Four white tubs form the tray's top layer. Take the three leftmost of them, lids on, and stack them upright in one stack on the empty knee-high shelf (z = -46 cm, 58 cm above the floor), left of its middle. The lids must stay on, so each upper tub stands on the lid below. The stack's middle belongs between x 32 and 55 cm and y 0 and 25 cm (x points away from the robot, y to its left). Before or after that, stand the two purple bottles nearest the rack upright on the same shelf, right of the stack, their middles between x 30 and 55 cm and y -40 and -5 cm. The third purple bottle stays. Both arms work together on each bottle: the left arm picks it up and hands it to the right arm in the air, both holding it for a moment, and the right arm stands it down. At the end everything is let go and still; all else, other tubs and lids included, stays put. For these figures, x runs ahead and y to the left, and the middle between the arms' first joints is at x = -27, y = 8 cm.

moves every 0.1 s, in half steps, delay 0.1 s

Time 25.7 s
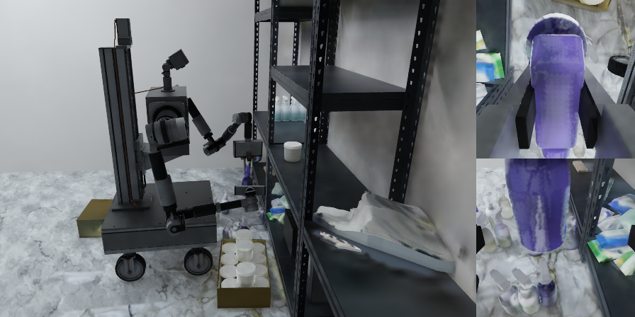C520 R510700691504535594600499496083e423691596 L509682709499600500402499482017e468660768

L510486485500510498490
L502494496e511490507
Le507494511
hold
hold
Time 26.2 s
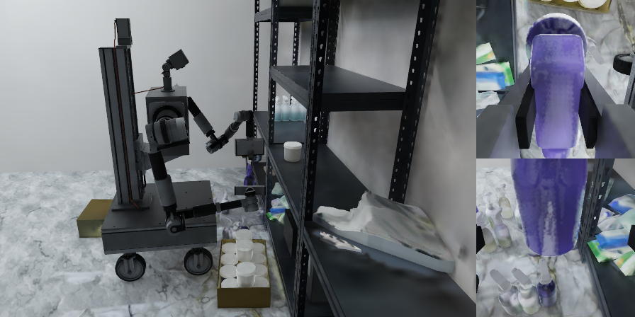C520 R510700691504535594600499496083e423691597 L510680706500600499401500488017e471657767

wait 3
R499508524
R498518548
R496518564
R497512568
R498504558
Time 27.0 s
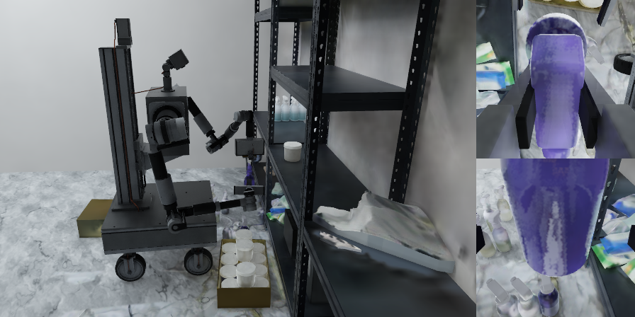C520 R509704702504535594600500495083e423691602 L510680706500600499401500488017e471657767

R500500548
R501500526500500498460
R501498508500500498460
R500500500500500500466
R500500500500500500471
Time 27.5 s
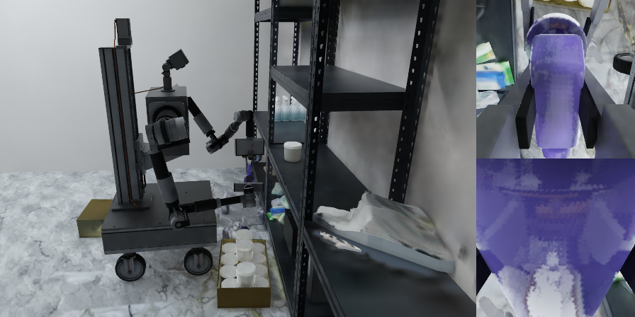C520 R509703709505534594600499495054e424690606 L509680706500600500401500488017e471657767

R500500500500500500471
R500500500500500500471
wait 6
L500500500500500500540
L500500500500500500540
L500500500500500500524
hold
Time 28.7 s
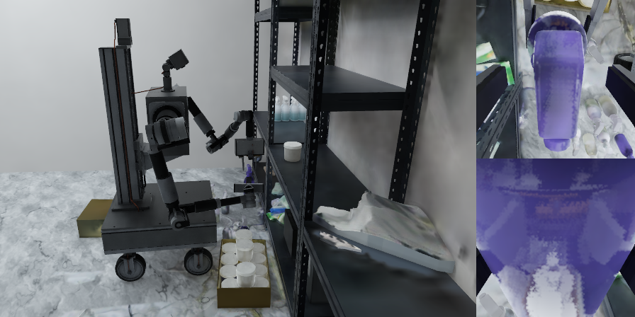C520 R509705708505535593600500495054e424690605 L510680706500600499401500488057e471657769

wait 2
R503498476 L497496522
R506494450 L494492544
R514468425 L491512569
R518444412 L487530587e483530585
R522412426500498500490 L488574561500496500500e468540576
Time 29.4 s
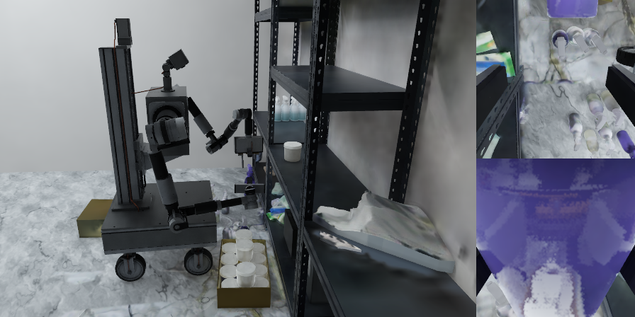C520 R511698695504535594600500496054e427690600 L508681720500600499401500487057e468661776

R523390445500496500490 L492610527
R524378455 L487624510502496502500
R522380454500498498490 L489624509502494502500
R524378455500496498490 L489624507502496502495
R526378455 L487624506502496502495e434548499
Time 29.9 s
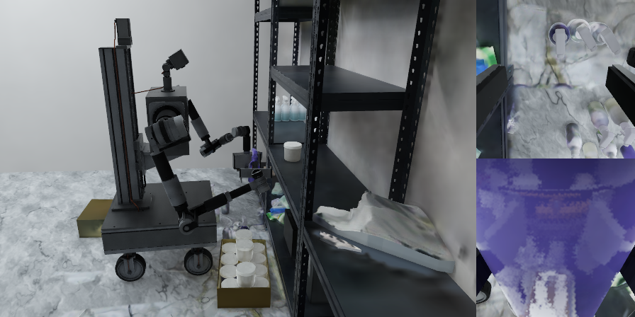C520 R516667682500535594600501500054e443688595 L507711722501600499402500483054e457672788

R528378455501498496490 L487624506e429550489
R528380453 L484626502500496502500
R563402454500510498490e588464505 L488614502
R594426456500522498490e576464504 L489606505502496502500
R616464465500532498490 L491578505e458524480
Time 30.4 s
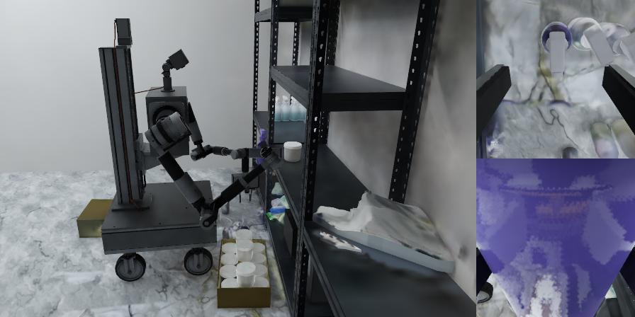C520 R529641670506535593600500493054e463682594 L505742723500600499402500479053e445680788

R624496474500538498490 L492554503e459522474
R626512476500538500490 L494526497
R626516476500538502490 L498508500
R618514477500538500490
R612512478500534500490 Le487506490
